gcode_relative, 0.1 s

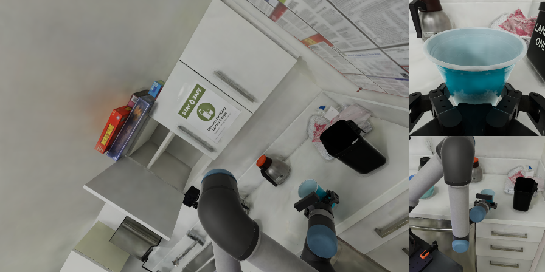R 545 -165 67, 86 31 -40, 33 -94 0, 74. Camera 24 -656 687, 66 75 -8, 39 -43 -82

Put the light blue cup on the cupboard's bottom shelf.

G91 G1 X0.0 Y0.0 Z7.8 A0.0 B0.0 C0.0 S74.0
